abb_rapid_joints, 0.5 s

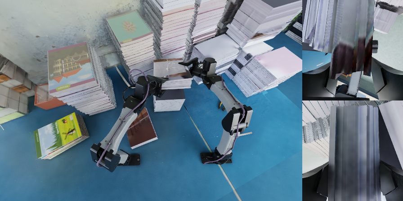R joints 11 119 108 -11 -29 88, 558 -88 282, 70 63 -32, -35 -9 -93, 83. L joints -27 86 84 -19 10 -97, 389 38 350, 74 -58 -36, 39 -7 92, 62. Camera -7 116 921, 45 1 -89, -2 -100 -2
T_ROB_R: MoveAbsJ [10.9,118.6,107.7,-10.6,-29.4,88.5], vmax, fine, tool0;
T_ROB_R: g_MoveTo 83.2;
T_ROB_L: MoveAbsJ [-27.1,86.3,84.2,-19.2,10.2,-96.5], vmax, fine, tool0;
T_ROB_L: g_MoveTo 61.7;

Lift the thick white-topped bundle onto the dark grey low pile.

T_ROB_R: MoveAbsJ [11.0,118.9,108.1,-10.4,-29.7,89.1], vmax, fine, tool0;
T_ROB_R: g_MoveTo 87.0;
T_ROB_L: MoveAbsJ [-27.1,86.4,84.3,-19.2,10.1,-96.9], vmax, fine, tool0;
T_ROB_L: g_MoveTo 30.0;
